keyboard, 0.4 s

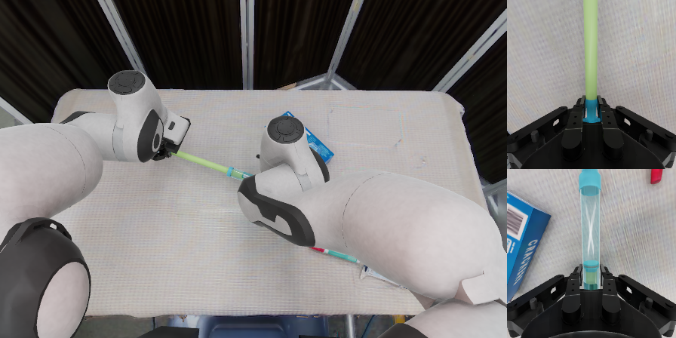R 63 808 265, 0 100 -1, -34 -1 -94, 26. L -246 791 372, -2 100 3, -34 2 -94, 18. Camera 870, 1 93 37, 100 -1 0

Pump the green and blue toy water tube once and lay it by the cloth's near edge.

R> s1 x26 L> a69 w27 x17
